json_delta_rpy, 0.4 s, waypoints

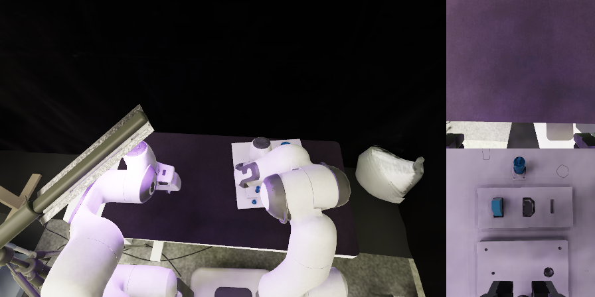R 509 -163 78, 0 -1 -100, 6 -100 1, 14. L 328 243 305, 0 1 -100, -5 -100 -1, 78. Camera -102 -42 1215, 56 3 -83, 2 -100 -3

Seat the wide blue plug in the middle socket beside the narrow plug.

{"right": {"position": {"x": -78.4, "y": -31.8, "z": 7.1}, "rotation": {"roll": 0.9, "pitch": 0.0, "yaw": 0.7}, "grip": 0.38}}
